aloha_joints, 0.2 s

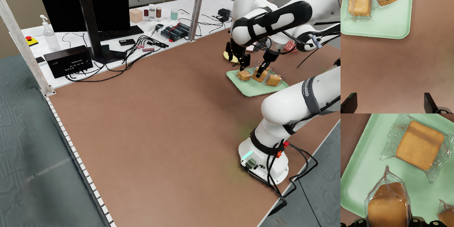R joints -81 -43 137 -96 32 126 36, 297 78 116, 3 -1 -100, 16 -99 1, 42. L joints -16 -28 -3 -155 -24 127 100, 338 351 253, -7 -30 -95, -97 25 0, 89. Camera -44 1165 767, 47 -48 -75, -63 -77 10
[-0.288, -0.483, -0.052, -2.699, -0.411, 2.209, 1.745, 1.00, -1.417, -0.752, 2.397, -1.670, 0.563, 2.199, 0.636, 0.47]

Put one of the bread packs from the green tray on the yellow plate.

[-0.288, -0.483, -0.052, -2.699, -0.411, 2.209, 1.745, 1.00, -1.466, -0.727, 2.390, -1.714, 0.566, 2.220, 0.559, 0.47]
